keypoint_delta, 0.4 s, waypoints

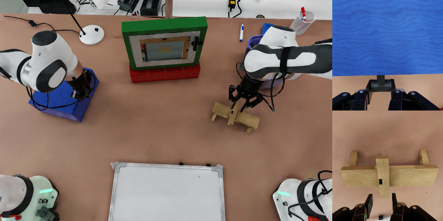R 311 812 346, -16 91 -39, 92 0 -38, 38. L -342 823 422, 2 100 1, 27 -1 96, 33. Camera 927, 1 93 38, 100 -1 0

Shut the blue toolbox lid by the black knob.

R500507498495501505507501500 L498507500486501465504499529
